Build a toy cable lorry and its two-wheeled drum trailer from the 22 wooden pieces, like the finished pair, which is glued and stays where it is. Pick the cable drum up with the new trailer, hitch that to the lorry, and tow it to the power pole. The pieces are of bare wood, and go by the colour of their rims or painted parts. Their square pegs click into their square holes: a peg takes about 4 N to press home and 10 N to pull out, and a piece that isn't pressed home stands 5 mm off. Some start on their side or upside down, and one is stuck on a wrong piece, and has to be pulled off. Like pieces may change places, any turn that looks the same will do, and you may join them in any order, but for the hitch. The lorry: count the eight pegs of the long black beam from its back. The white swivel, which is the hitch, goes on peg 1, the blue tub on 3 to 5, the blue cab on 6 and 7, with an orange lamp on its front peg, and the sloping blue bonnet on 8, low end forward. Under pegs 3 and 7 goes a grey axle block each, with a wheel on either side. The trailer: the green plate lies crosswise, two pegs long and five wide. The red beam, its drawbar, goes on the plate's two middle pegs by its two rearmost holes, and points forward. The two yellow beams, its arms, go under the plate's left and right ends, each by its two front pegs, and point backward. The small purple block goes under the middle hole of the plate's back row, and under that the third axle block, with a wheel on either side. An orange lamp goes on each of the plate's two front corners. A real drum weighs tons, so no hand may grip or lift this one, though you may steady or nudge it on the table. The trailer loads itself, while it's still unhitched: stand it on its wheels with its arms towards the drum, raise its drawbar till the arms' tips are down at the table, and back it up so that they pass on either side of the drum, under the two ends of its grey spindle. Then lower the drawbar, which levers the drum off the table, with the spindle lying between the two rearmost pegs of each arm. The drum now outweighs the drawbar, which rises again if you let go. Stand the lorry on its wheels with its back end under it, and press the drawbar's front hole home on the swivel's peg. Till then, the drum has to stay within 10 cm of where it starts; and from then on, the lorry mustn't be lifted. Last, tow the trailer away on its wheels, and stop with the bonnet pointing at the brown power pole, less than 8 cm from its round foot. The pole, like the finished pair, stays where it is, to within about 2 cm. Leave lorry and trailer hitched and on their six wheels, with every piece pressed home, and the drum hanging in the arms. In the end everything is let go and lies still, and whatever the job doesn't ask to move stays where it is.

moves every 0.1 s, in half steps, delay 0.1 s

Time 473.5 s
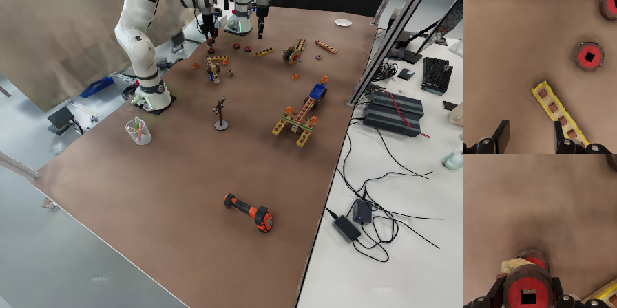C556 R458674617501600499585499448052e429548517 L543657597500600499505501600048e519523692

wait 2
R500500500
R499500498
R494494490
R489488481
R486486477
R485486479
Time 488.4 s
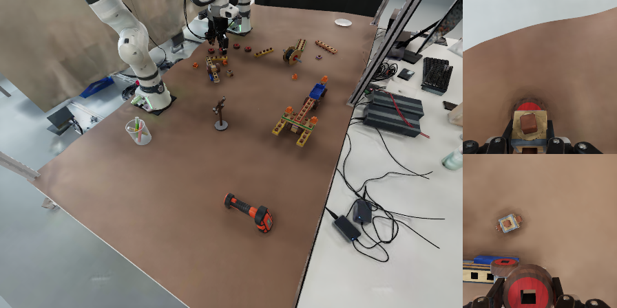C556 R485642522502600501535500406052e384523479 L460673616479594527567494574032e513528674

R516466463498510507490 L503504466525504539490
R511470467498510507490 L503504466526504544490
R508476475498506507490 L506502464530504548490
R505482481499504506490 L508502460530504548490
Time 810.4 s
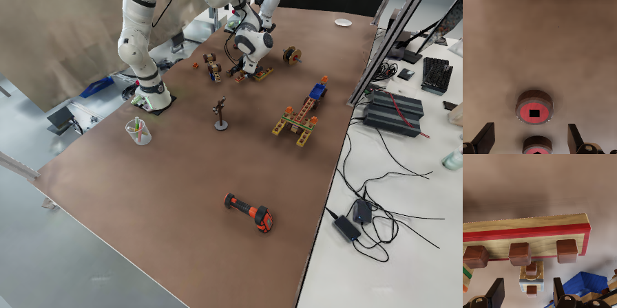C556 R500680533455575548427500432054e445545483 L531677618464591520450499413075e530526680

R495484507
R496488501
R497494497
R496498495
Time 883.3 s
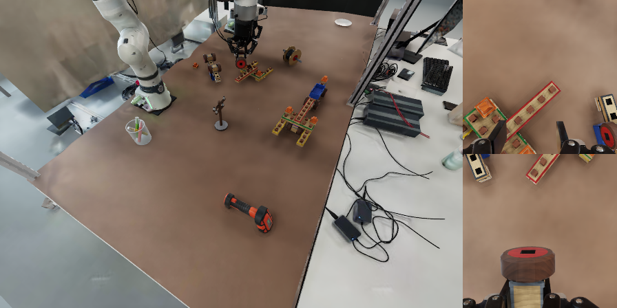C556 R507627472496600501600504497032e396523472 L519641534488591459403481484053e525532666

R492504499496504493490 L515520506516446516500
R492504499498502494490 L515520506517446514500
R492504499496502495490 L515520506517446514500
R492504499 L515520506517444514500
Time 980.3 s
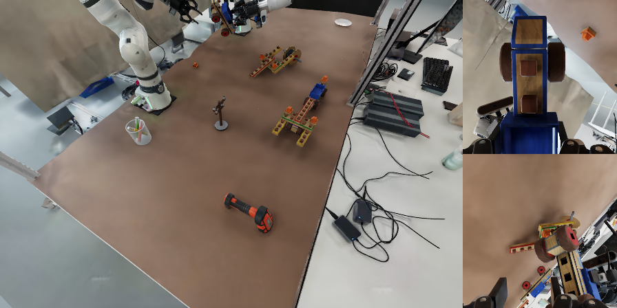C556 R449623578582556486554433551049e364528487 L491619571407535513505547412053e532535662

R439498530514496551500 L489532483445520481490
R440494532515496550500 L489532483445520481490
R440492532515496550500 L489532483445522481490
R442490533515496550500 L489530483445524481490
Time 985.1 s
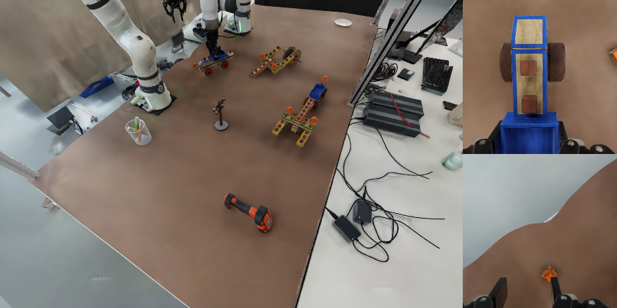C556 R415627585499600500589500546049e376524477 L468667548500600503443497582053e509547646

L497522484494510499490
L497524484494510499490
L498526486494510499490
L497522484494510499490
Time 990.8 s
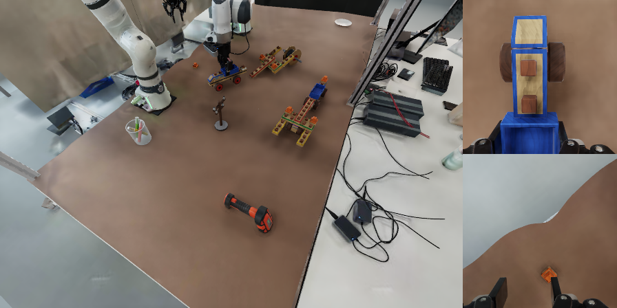C556 R415628585499600500589500546049e376524477 L487668510502600498448502585053e510577627

L495496497505502503490
L494490499505502503490
L494486499
L496486501
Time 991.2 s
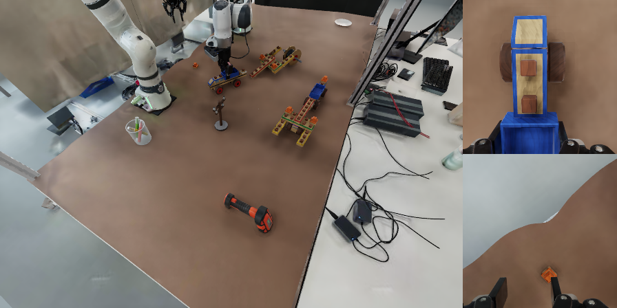C556 R415628585499600500589500546049e376524477 L487673509502600499448502585053e509581626

L497492503
L497492503
L498492504
L498492504
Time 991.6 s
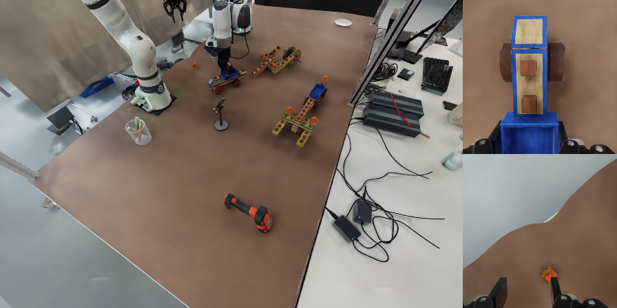C556 R415628585499600500589500546049e376524477 L487673509502600499448502586053e509582625

L498492504
L498492504
L498492504
L498492504
L497492505
L497492505
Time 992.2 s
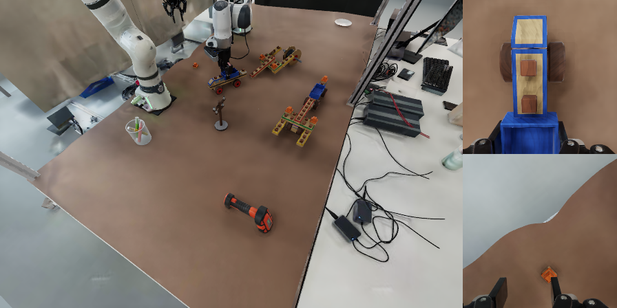C556 R415628585499600500589500546049e376524477 L487673509502600500449501586053e509583625

L494492505
L495492504
L496492501
L497492500
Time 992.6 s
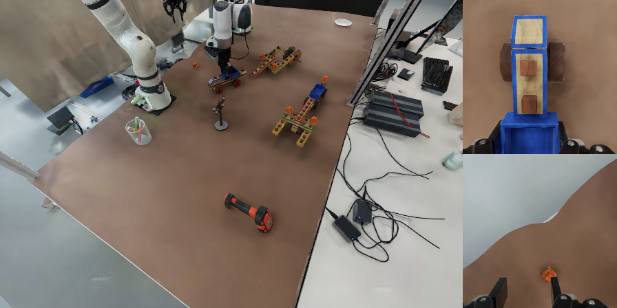C556 R415628585499600500589500546049e376524477 L487673509501600502449499586053e509584625

L499492498
L500494500
L500494500
L500496503
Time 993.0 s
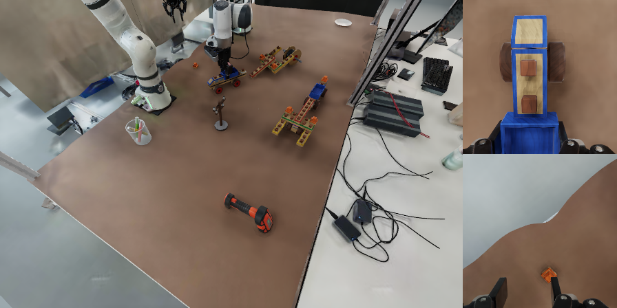C556 R415628585499600500589500546049e376524477 L486672509500600501449499586053e509584625

L500496503
L500498503
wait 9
L501502504
L501504504
L501506502
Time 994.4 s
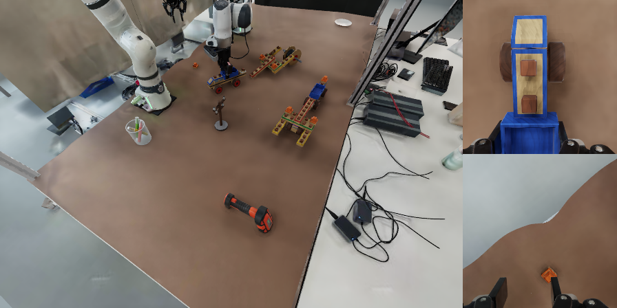C556 R415628585499600500589500546049e376524477 L486672509500600501449499586053e509583625

L502506499
L502508496
L502508496
L501508494
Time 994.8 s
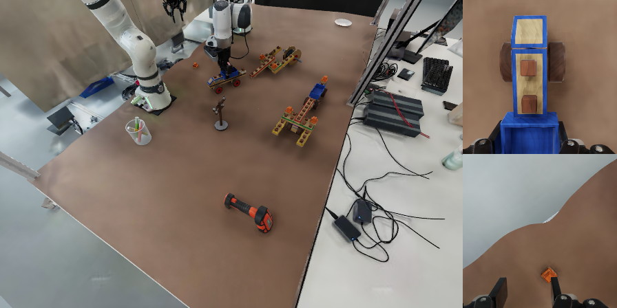C556 R415628585499600500589500546049e376524477 L486672510501600502449499586053e509583625

L502510493
L502510493
L502512493
L502514493
L502514493
L502514493
L502514493
L502514493
L502514493
L502514493
L502514493
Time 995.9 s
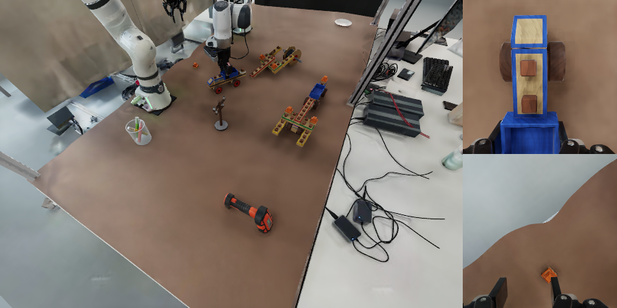C556 R415628585499600500589500546049e376524477 L486673510501600502449498586053e509583625

L502512493
L502514493
R505510496497504500505 L502506496
R509520492496510501505 L500500500500500500490
R517540486493520501500
R523558481493530501500
R531578474490538501500 L500500500500500500516
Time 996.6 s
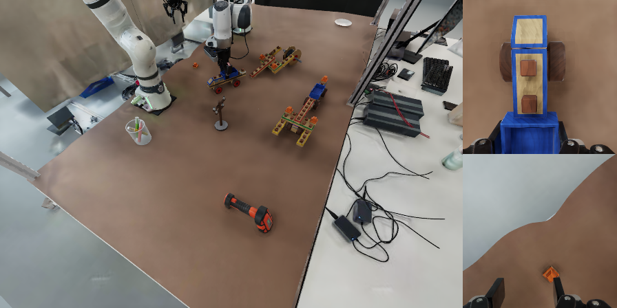C556 R416631584497600498592503539054e378524479 L486673510500600502449498586053e509583625

R538590471489542499500 L500500500500500500516
R532574473489534496500 L500500500500500500516
R532578473489534496500 L500500500500500500510
R532580473488538495500
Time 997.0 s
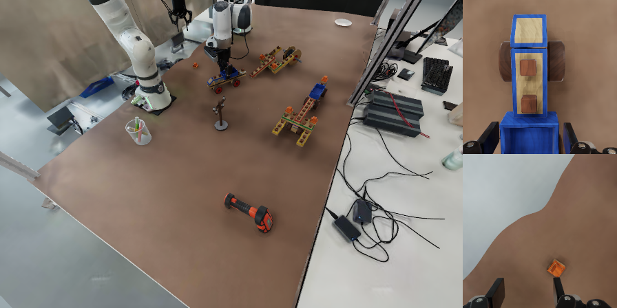C556 R420640581495600494597506523054e383523484 L486673510501600502449498586068e509583625

R528566477491530495500
R529574476491534495500 L500484497
R532580473489536493500 L500472497
R526566475489530493500 L500470497
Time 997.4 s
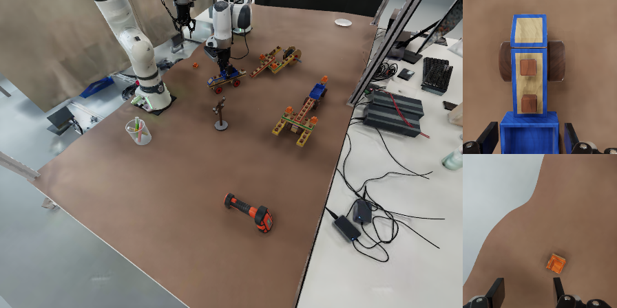C556 R424650578494599490600507506054e389524488 L486673510501600502449498586069e509583625

R527574473489532493500 L500452500
R529578473489536493500 L500438503
R525568477489530493500 L499444506
R524568475491530495500 L499442508
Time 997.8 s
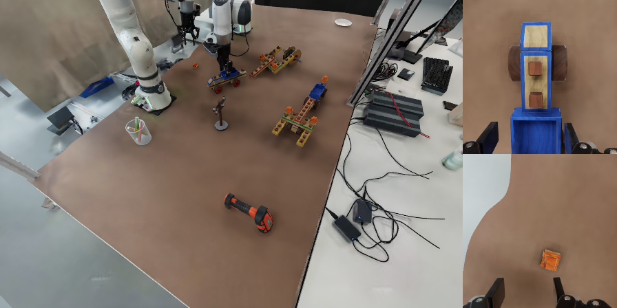C556 R428659575493599486599505489054e396525493 L486667509500600500449500586069e509581626

R522562476491528495500 L499448508
R522556479492526494500 L498456507
R520550481492522494500 L496464508
R517544483493518495500 L495472507
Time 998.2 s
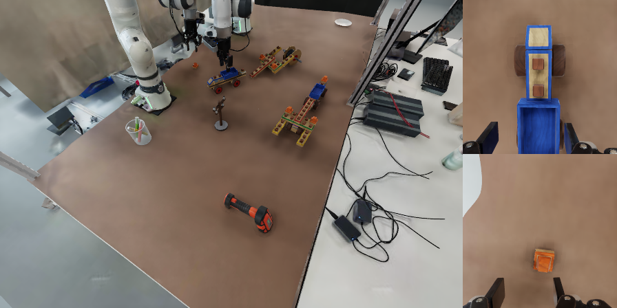C556 R431668572491598483597504474054e404527497 L487659509501600500448501586069e509578627

R514536486495514494500 L494478508
R514530488495512494500 L494482508
R514522491495508494500 L494484508
R509522492498506494500 L494486508
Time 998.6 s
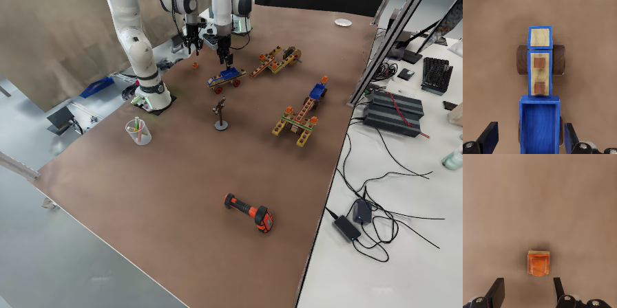C556 R432673571491598481595503468054e408529499 L487657509501600500448500586069e509578627

R508522494498504494500 L492488509
R506524492 L492490509
R505524491 L492492509
R505518491 L492492509
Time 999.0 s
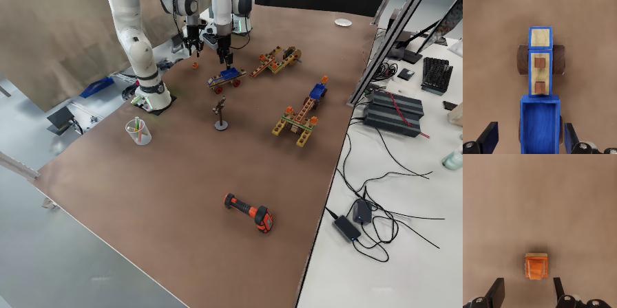C556 R433675571491598481594502467054e409529499 L487657509501600500448500586069e509578627

R505514491 L494494505
R504508492 L496496501
R505506493
R505506493 L499506496
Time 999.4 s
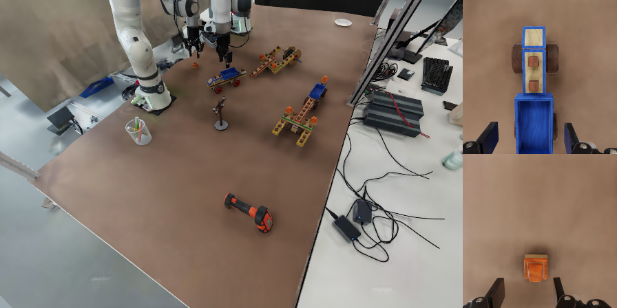C556 R433676571490598481594503466054e410530500 L486655510501600502449499586069e509578627

R505506493 L501508494
R502506493 L499510496
R499506493 L499506496
R496504495
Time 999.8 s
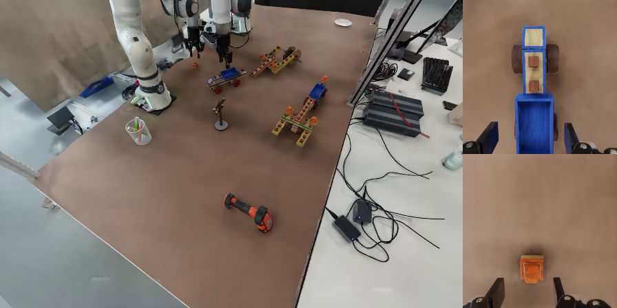C556 R434676570492598480594501466054e411530500 L486656510501600502449498586069e509579626

R496502495
R497500497
hold
hold
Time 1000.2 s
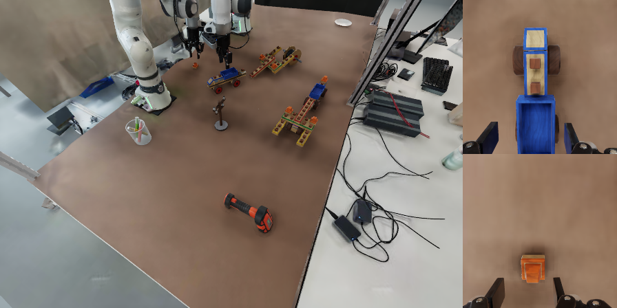C556 R433677570493598480594500466054e410530500 L486656509500600502449499586069e508579626

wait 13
R499514498
R499528496501502502500
R498540494
R498548494
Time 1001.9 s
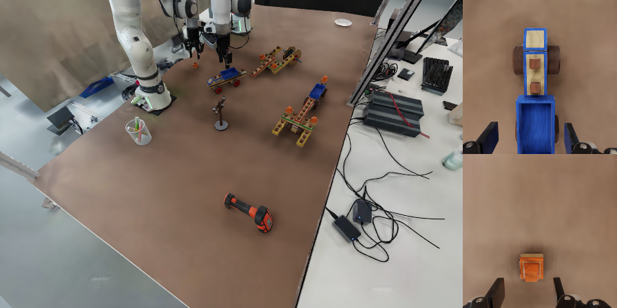C556 R433677569493598480594500467054e410530500 L486656510500600502449498586069e508579626

R496552495
R496550498
R495540504
R497534505
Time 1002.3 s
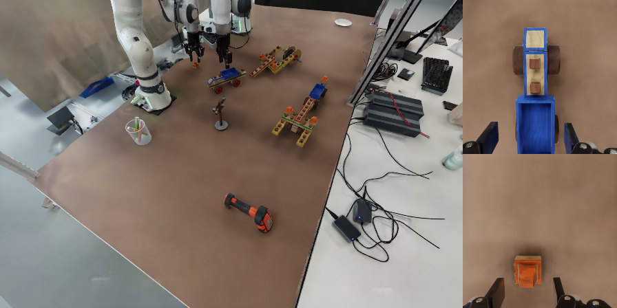C556 R433683567493598481594500466054e413531502 L486656510500600502449498586069e508579626

R495532507
R495528507
R495528507
R495530504
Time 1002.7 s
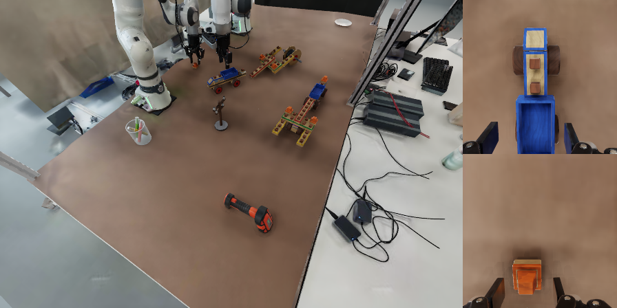C556 R433686567493598481594500466054e415533503 L486656510500600502449498586069e508579626

R495530504
R495528504
R497524505
R498518507
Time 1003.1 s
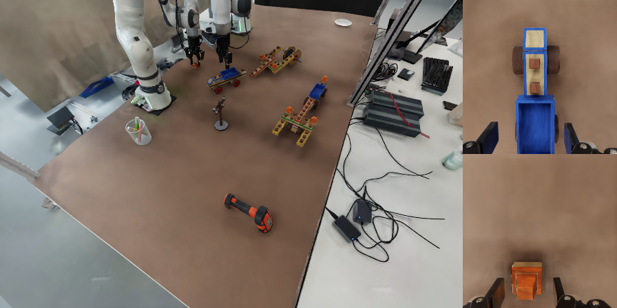C556 R433688566493598481594500466054e416533504 L486656510500600502449498586069e508579626

R498516507
R498514507
R498512507
R498512507
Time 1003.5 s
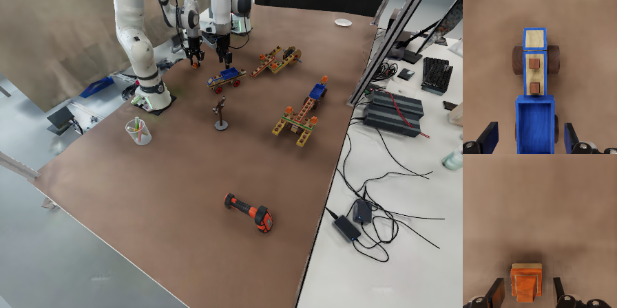C556 R433689566493598481594500466054e417534504 L486656510500600502449498586069e508579626

R501508507
R501504507
R504502507
R502498506
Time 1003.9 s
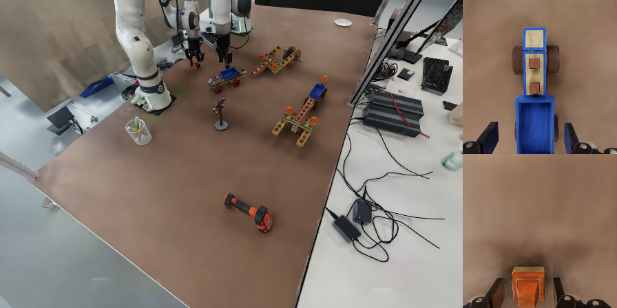C556 R432690567492598481594501466054e418535505 L486656510500600502449498586069e508579626

hold
hold
hold
R499498496
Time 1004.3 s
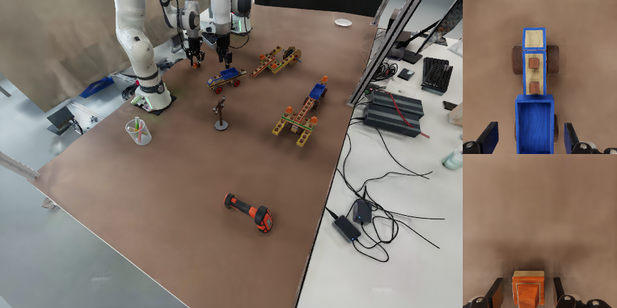C556 R433690568492598481594501465054e418535506 L486656510500600502449498586069e508579626

R499498496
R499498496
R499498496
R499498496
R499498496
R499498496
R499498496
R499498496
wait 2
R502498499500502500460
R500498500500502500460
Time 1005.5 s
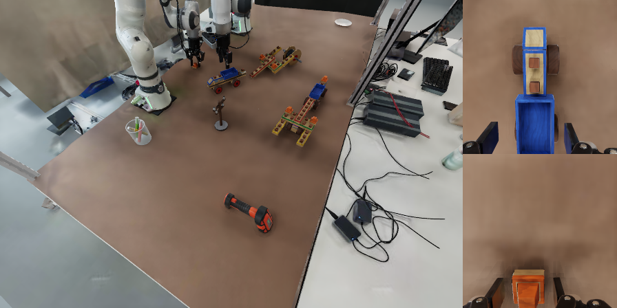C556 R433690567492598481594501465050e418535506 L486656510500600502449498586069e509579626

R500498500500502500460
R500498500500502500460
R500498500500500500469
R500498500500500500469
